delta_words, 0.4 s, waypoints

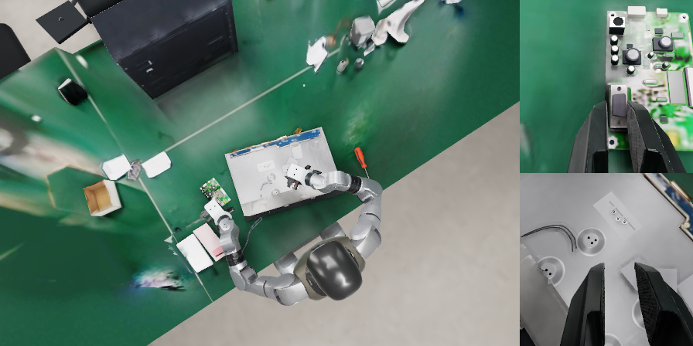R 106 1244 116, -64 72 26, 37 0 93, 20. L -181 1323 3, -43 74 52, 78 1 62, 12. Camera 1338, 0 100 10, 100 0 0

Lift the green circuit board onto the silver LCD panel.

R right 0 tipaway 0 close 1 L right 30 up 25 away 17 tipaway 0 close 12
